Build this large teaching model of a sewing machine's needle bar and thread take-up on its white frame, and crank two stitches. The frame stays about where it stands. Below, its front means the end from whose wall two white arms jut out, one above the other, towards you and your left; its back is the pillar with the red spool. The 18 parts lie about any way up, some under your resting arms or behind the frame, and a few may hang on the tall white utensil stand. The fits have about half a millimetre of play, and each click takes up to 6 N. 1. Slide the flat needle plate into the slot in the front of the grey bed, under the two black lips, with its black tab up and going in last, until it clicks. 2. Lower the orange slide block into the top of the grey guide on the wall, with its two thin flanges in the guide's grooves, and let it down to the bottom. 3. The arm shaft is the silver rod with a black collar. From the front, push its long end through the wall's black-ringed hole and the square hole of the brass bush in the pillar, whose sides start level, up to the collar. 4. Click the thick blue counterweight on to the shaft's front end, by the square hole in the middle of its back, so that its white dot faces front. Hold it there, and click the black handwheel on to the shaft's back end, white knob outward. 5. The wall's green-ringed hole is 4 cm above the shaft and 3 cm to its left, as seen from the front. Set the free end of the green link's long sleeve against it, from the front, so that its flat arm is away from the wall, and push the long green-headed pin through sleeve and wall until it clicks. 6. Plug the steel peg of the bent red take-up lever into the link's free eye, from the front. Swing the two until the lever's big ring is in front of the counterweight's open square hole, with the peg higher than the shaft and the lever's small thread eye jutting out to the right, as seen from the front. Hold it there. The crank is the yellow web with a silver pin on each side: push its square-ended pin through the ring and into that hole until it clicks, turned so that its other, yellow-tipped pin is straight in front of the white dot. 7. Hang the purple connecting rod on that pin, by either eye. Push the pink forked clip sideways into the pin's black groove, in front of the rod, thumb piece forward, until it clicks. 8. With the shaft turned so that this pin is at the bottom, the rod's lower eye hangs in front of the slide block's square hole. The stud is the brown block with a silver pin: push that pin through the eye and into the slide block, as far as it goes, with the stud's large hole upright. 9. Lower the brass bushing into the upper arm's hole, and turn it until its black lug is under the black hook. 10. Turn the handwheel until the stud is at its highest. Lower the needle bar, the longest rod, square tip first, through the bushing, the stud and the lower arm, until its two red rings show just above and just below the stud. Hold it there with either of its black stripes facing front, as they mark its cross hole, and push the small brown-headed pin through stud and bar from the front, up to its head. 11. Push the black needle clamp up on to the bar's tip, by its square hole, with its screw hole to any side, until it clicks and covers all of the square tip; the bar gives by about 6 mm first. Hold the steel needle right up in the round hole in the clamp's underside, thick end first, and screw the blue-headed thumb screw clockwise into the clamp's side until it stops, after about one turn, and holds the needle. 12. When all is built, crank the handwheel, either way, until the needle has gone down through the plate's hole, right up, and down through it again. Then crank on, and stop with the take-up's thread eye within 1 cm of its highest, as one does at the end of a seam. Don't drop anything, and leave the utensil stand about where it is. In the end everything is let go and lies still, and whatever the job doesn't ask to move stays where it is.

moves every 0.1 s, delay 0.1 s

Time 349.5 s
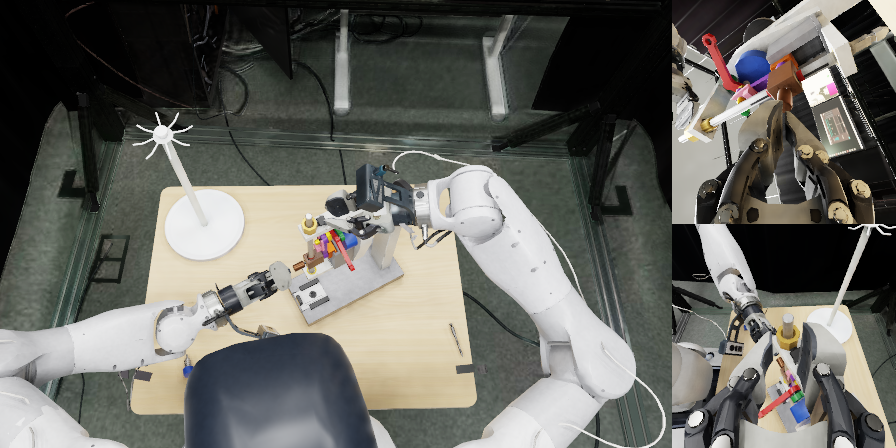C564 R498700351404526502502501600022e604708291 L483750347587500550475586544000e372705285

L504500504
L504500504
L505500503
L503500502
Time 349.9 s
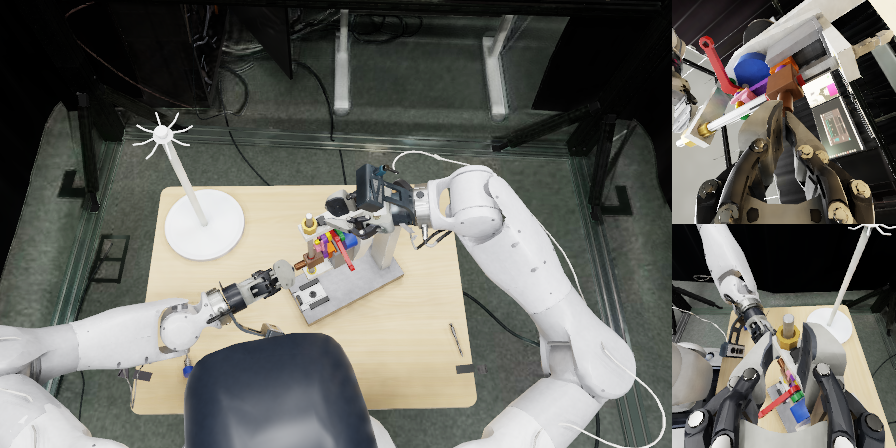C564 R498700351404526502502501600022e604708291 L485750348587500550475586544000e373705287

L502499501
L502499501
L502499500
L502499500
L502499500
L502499500
L502499500
L502499500
L502499500
L502499500
L502499500
L502499500
L495499497
L490499494
L488500493
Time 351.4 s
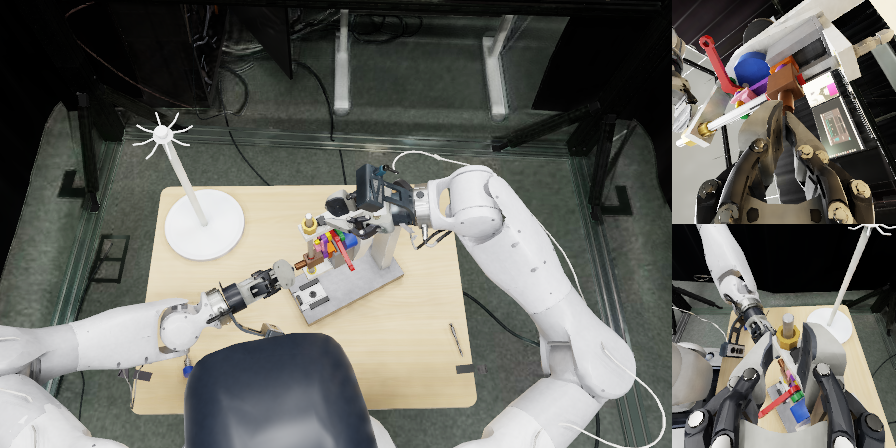C564 R498700351404526502502501600022e604708291 L483750348587499550475586545000e372705286

L493501495
L494501495
L494501495
L493502495
